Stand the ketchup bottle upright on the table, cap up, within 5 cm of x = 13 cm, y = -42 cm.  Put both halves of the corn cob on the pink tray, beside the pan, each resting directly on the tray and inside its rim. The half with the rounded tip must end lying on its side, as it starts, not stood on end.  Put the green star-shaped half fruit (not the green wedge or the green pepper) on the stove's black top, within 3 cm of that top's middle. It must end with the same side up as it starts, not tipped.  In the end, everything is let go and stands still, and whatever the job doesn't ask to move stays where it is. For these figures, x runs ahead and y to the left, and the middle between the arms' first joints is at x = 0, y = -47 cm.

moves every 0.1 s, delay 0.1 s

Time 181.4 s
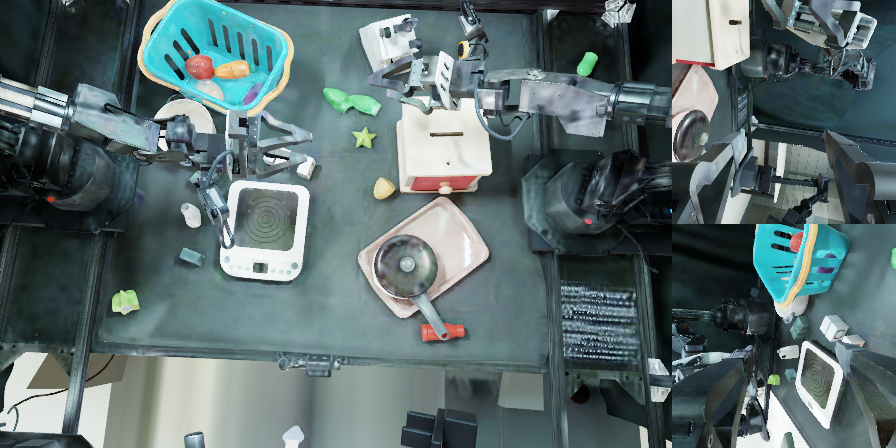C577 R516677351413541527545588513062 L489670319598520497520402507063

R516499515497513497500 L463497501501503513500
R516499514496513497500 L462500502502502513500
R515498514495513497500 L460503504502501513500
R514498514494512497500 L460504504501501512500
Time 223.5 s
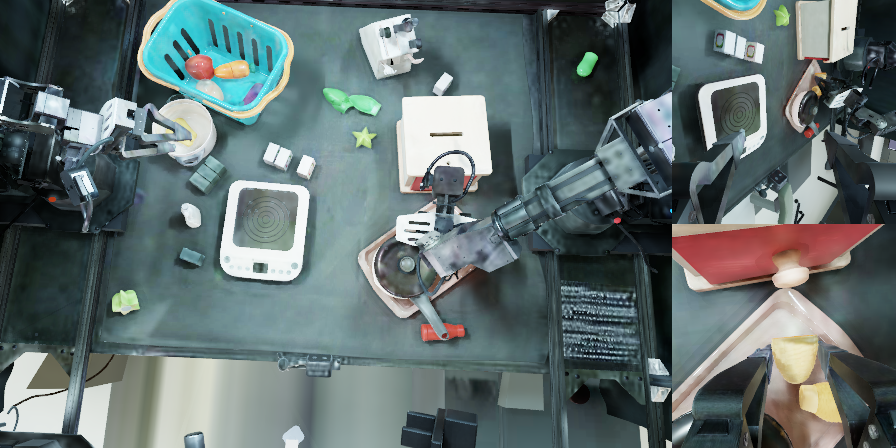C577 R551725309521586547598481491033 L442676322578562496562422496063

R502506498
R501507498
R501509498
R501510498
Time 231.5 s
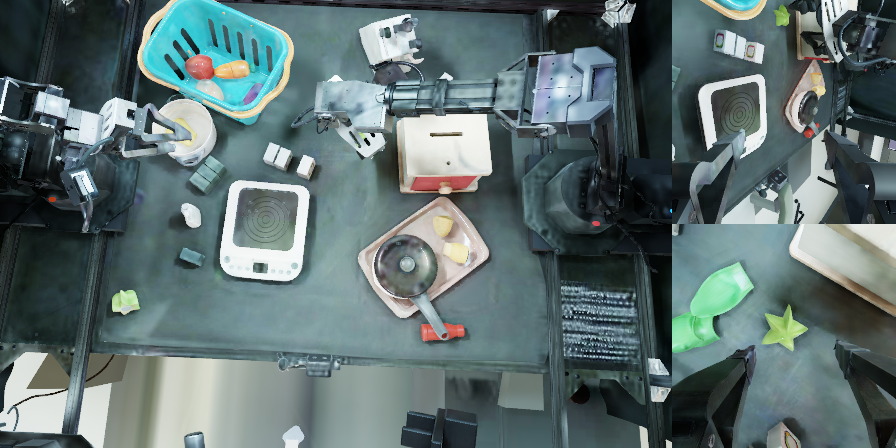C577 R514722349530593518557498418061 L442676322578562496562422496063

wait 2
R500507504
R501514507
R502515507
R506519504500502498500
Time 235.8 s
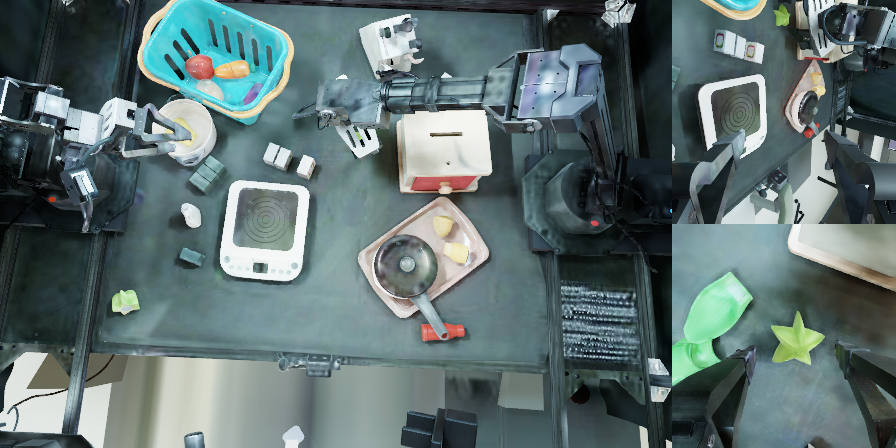C577 R514730352529594515543501409061 L442676322578562496562422496063

R507510498499500497500
R509513498499500497500
R510515498500499497500
R511516498
R509513498
R508510498
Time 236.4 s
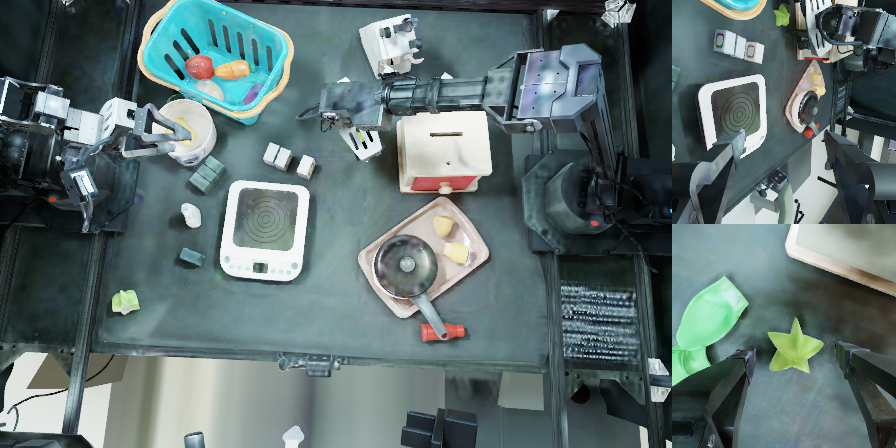C577 R515732352530594515543501410061 L442676322578562496562422496063

R506508498
R506508498
R506508498
R506508498
R506507498
R506507498
R506507498
R506507498
R506507498
R506507498
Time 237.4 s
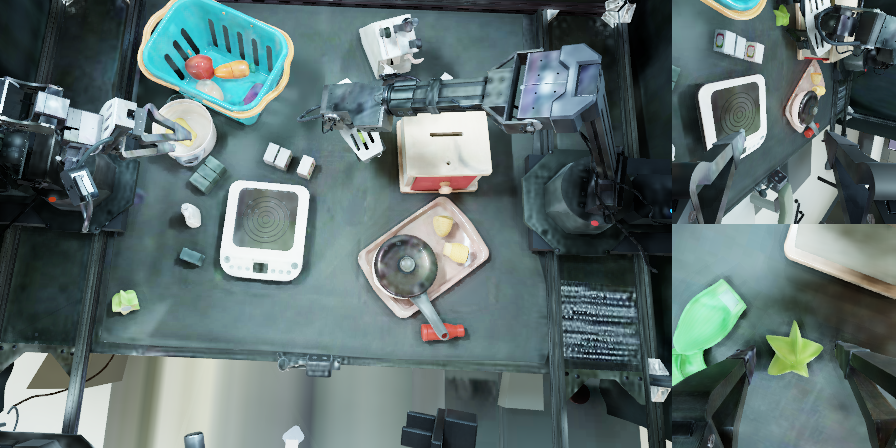C577 R516733352530594515543501410061 L442676322578562496562422496063

R504506499
R502503499
R502504499
R501500499
R500496499
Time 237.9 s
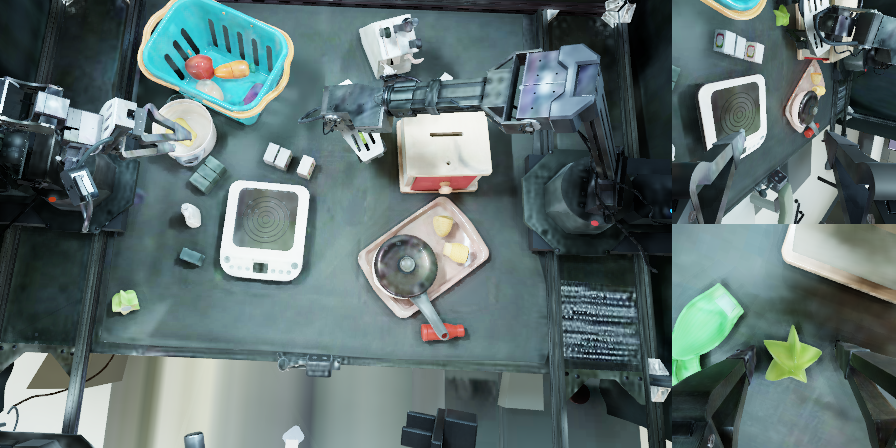C577 R516734352531594515543500410061 L442676322578562496562422496063

R499497499499500499495
R497497500500500500495
R496498500500500501492
R496499500500500501492
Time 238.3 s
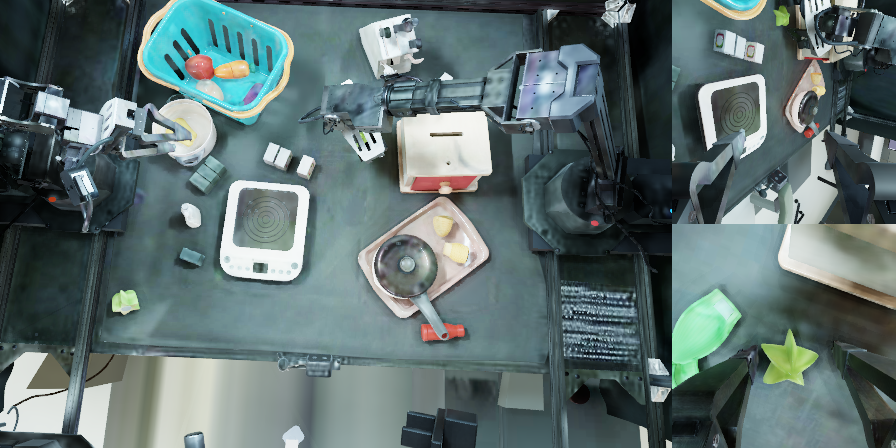C577 R517733351533593514543499410056 L442676322578562496562422496063

R496499500500500501492
R496499500500499501492
R495499500500500501492
R495499500500500501492
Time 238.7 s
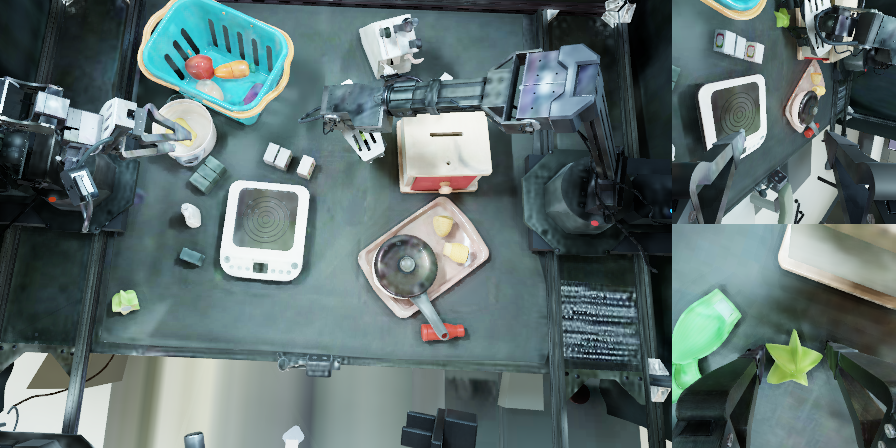C577 R517733351533593514543499410045 L442676322578562496562422496063

R496499499500500501492
R496499499500500501495
R496500499500500501495
R496490499500500501506
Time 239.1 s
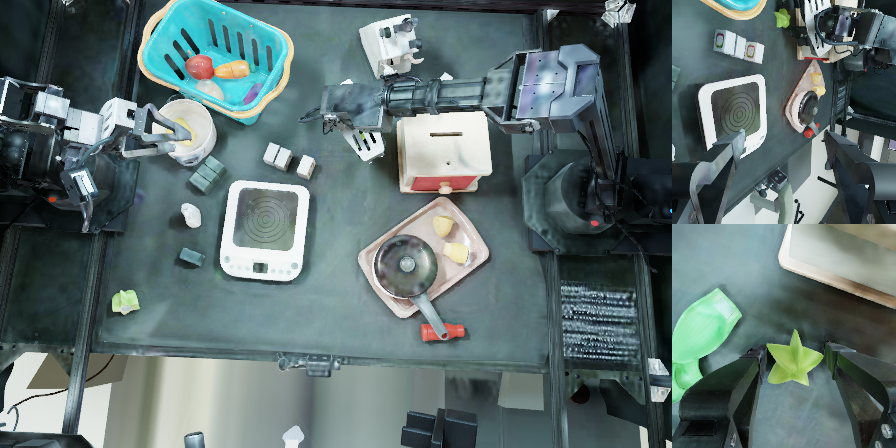C577 R517733351533593514543499409043 L442676322578562496562422496063

R495480498
R491473488499494502500
R487468478498488504500
R483472465497482505500
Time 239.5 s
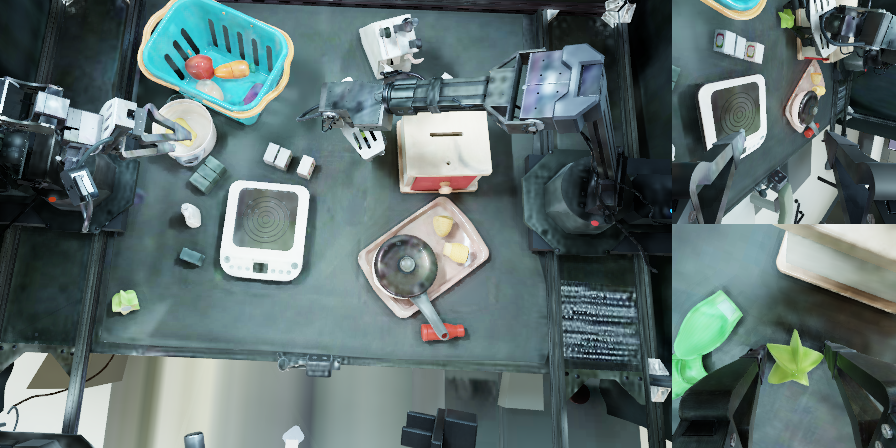C577 R517729350534593515545498411043 L442676322578562496562422496063

R482477459497479506500
R486483471498485505500
R489486472498485504500
R490488470498482503500
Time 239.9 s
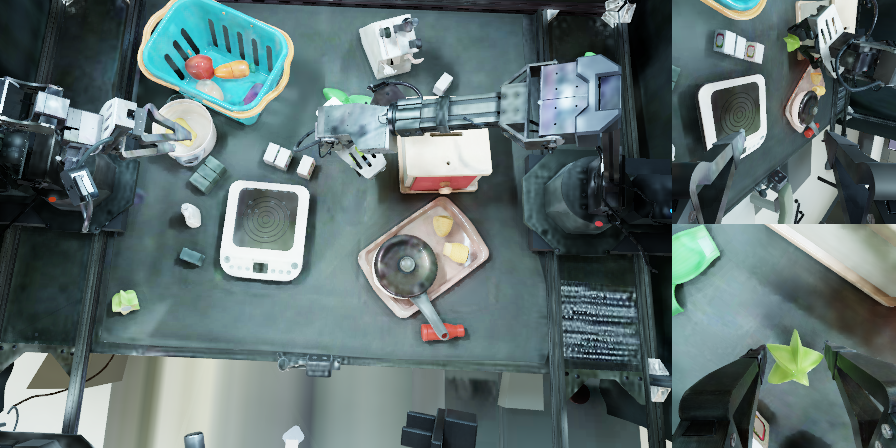C577 R513723339527595518562497422043 L442676322578562496562422496063

R487487465498478504500
R485488461498477504500
R483488464499477504500
R480488468499477503500
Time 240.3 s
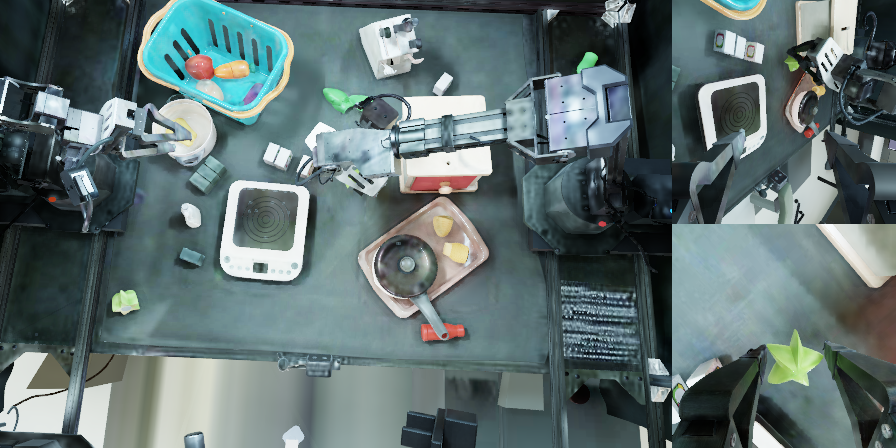C577 R509721328521596521579496439043 L442676322578562496562422496063

R473487470500477504500
R470489472500477504500
R468494475500477503500
R466495478501477502500
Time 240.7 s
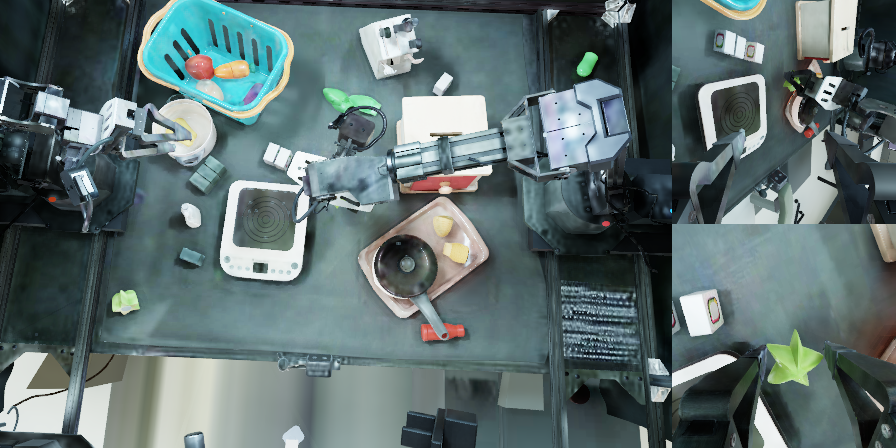C577 R501718319512596525593498463043 L442676322578562496562422496063

R463495482502477502500
R461495484502478502500
R458496486502478502500
R457497488503478502500
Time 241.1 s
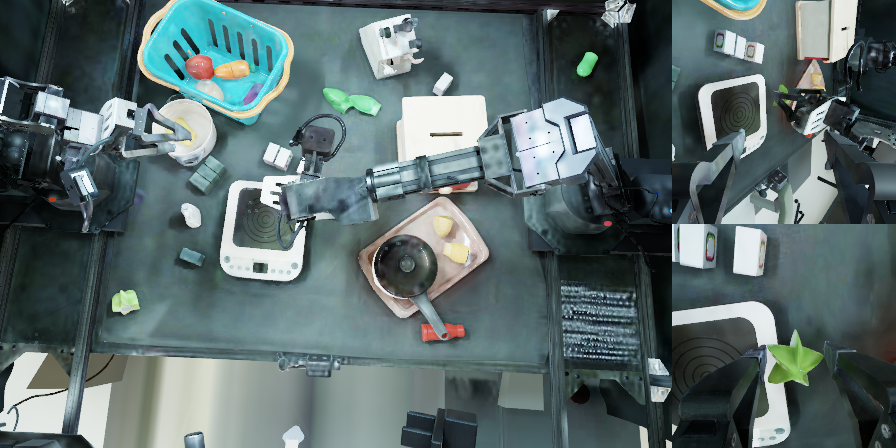C577 R489718313504596528599499489043 L442676322578562496562422496063

R457498489503479502500
R460497489503481502500
R468497491502485502500
R474499491502488502500
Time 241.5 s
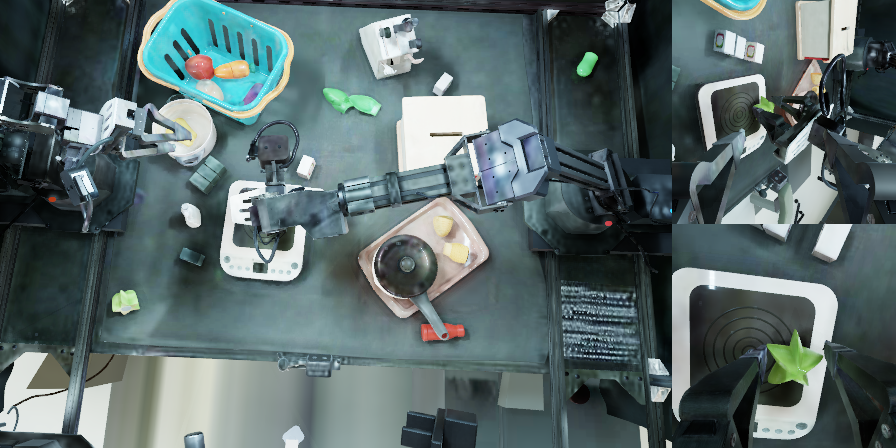C577 R476719311498595531599498513043 L442676322578562496562422496063

R478500492501490503500
R481501493501492502500
R483500493501493503500
R488497494501495503500
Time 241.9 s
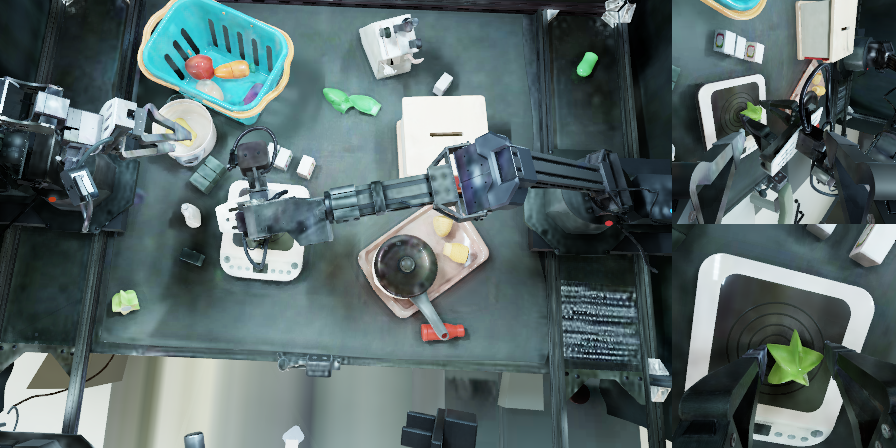C577 R471721310495595532597497522043 L442676322578562496562422496063

R492498494500496502500
R493499494500497502500
R494501495500498502500
R494501494500498503500
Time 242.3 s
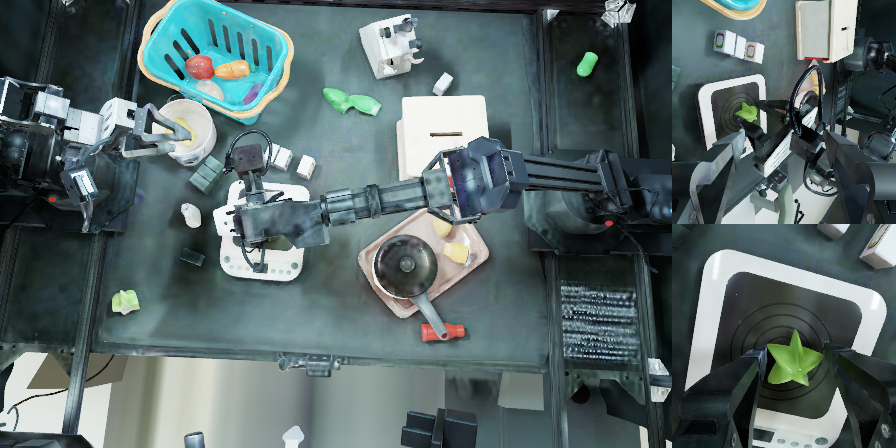C577 R469724309495594533597497524043 L442676322578562496562422496063

R494501495500498503500
R495499496
R497499496
R497498496
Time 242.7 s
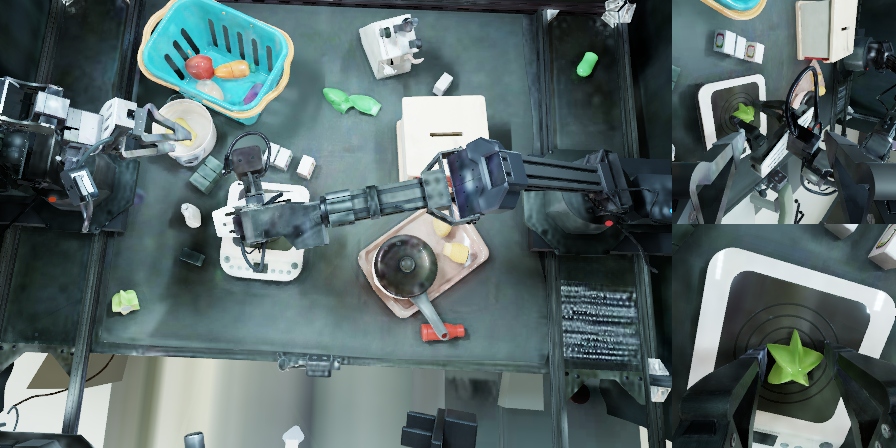C577 R468724309493594533597498525043 L442676322578562496562422496063

R497498495
R498498495
R498498496
R497498496
R498498495
R498498496
R498498496
R498498496
R498498496
R498498496
R499498496
R499498497
R499498497
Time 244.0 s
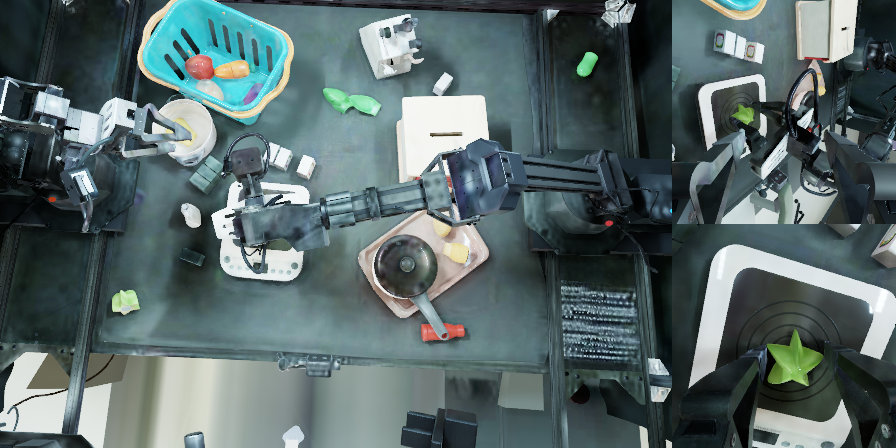C577 R468724308493594533597499526043 L442676322578562496562422496063

R499498500
R499498499
R499498499
R499498499
R499498499
R499498499
R499498499
R499499499
R499498499
R499498500500500501518
R499498499499500501518
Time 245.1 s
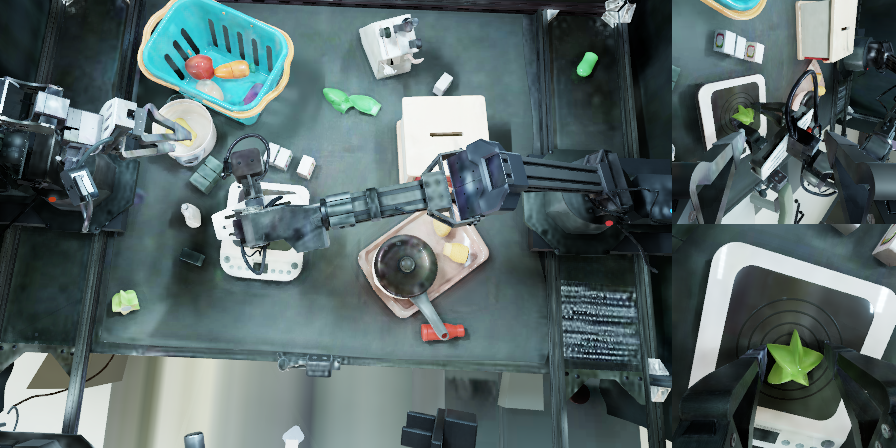C577 R468724308492594533596499526046 L442676322578562496562422496063

R499498499499500500512
hold
hold
R499498501
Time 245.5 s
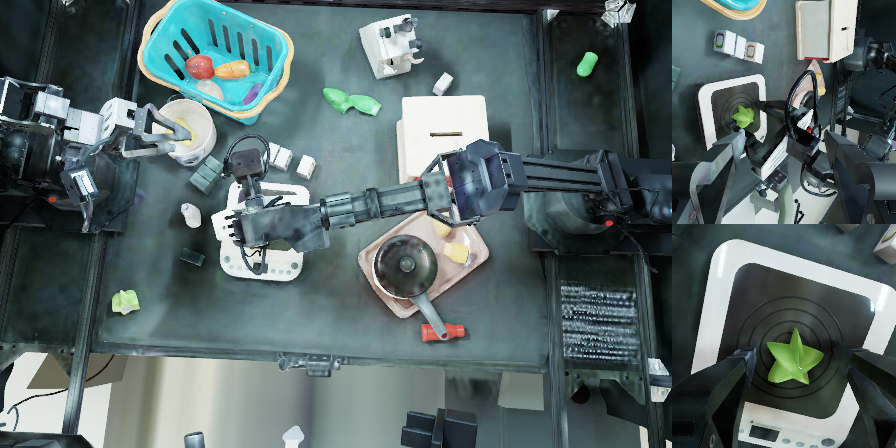C577 R468725308493594532597499526061 L442676322578562496562422496063

R499498501
R500487499
R501476497
R505469486500495503500
R508467474499491505500
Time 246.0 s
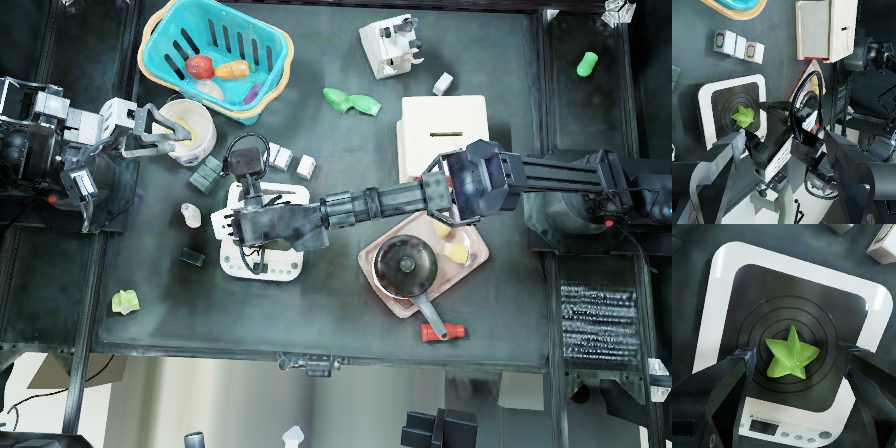C577 R469722307493594532597498526061 L442676322578562496562422496063

R512472464499487507496
R515479460499485507500
R516485462500485507500
R519488466500485507500
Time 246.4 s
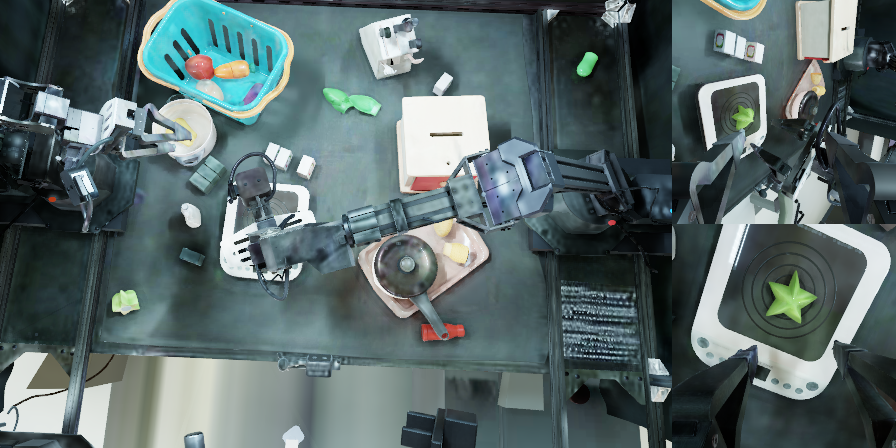C577 R473716295483594529592504539058 L442676322578562496562422496063

R522490467500485507500
R520490472501486507500
R523492473501486507500
R527493474501485508500
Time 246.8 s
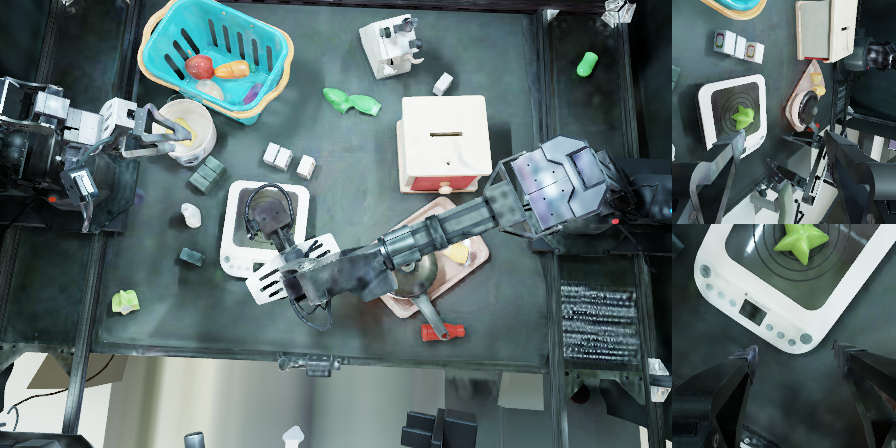C577 R480714283472592526583510555058 L442676322578562496562422496063

R524493479501487507500
R527494479502486507500
R531495480503485508500
R526495484502487507500
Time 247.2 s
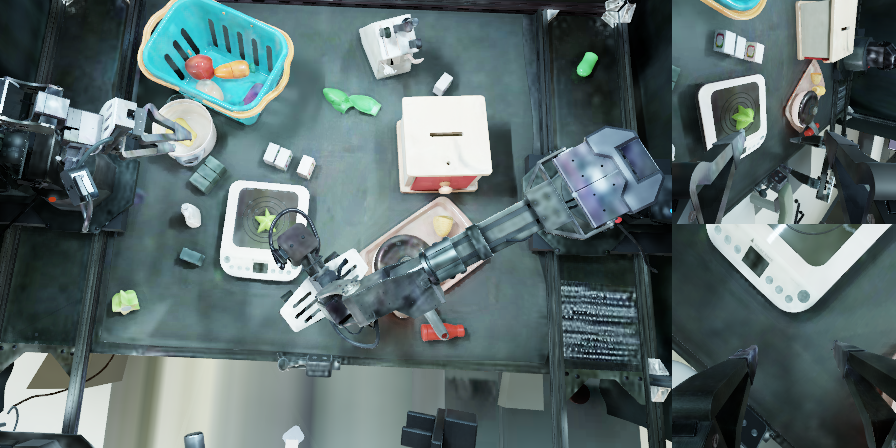C577 R489713275460589522571515569058 L442676322578562496562422496063

R529497485502486508500
R533498488504485508500
R528499489503487507500
R530500489504487507500
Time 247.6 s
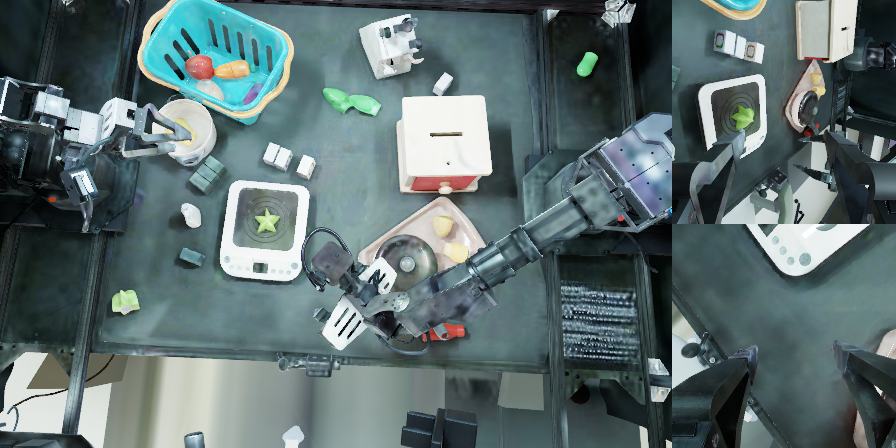C577 R499712269449584516557519580058 L442676322578562496562422496063

R535501491505486508500
R530501493505488507500
R532502492505487507500
R536504495506486508500
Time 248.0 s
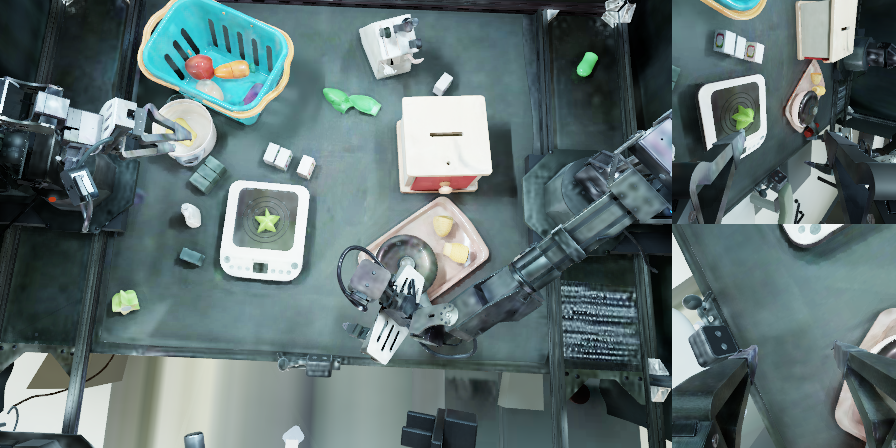C577 R509712265439579512542520588058 L442676322578562496562422496063

R531503496506488507500
R533504495507487507500
R537505497508487508500
R533506498507488507500
